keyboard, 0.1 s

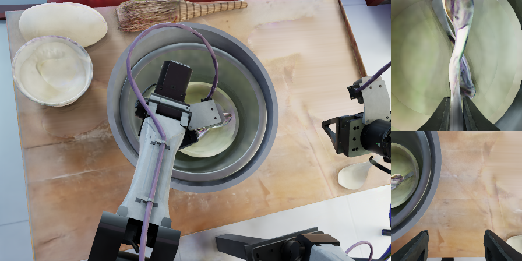R 421 569 176, -10 88 46, 97 -1 22, 47. L 158 759 197, 46 88 11, 32 -5 -95, 10. Camera 854, 22 94 24, 97 -23 0

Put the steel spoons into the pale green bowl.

L> f6 w2 x10
